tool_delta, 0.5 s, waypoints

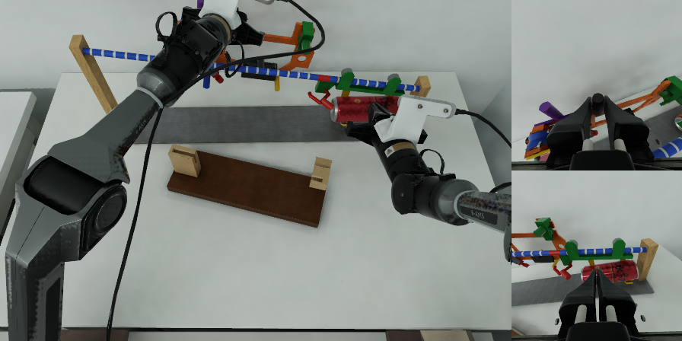R 215 568 454, -6 32 95, 98 21 0, 0. L -49 472 603, 18 47 87, 94 19 -30, 18. Camera 705, -1 87 50, 100 1 0

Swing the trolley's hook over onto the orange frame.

R487469515500497496500 L502502491500498499482
